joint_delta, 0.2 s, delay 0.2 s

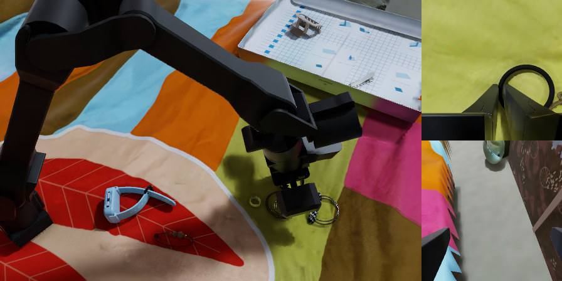R joints 0 71 75 -44 -1 -1, 357 -470 293, 76 2 -65, 3 -100 0, 86. L joints -45 120 82 -34 -22 -2, 367 203 34, 47 6 -88, -55 -76 -35, 4. Camera -42 31 549, 52 45 -72, 66 -75 0

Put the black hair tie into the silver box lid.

L500482529453500500497
